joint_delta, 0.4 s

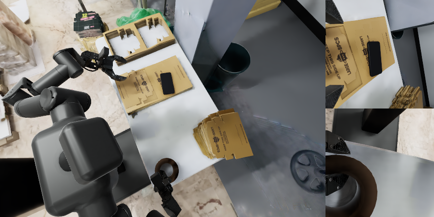R joints 43 -55 -3 -142 16 25 67, 175 -185 54, -8 47 -88, 99 13 -2, 37. L joints 58 24 59 -136 33 32 -46, 264 441 197, 75 -31 -58, -38 -93 0, 108. Camera 242 -102 1030, 12 27 -96, 91 -42 0

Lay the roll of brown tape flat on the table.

R270526657408508747575463
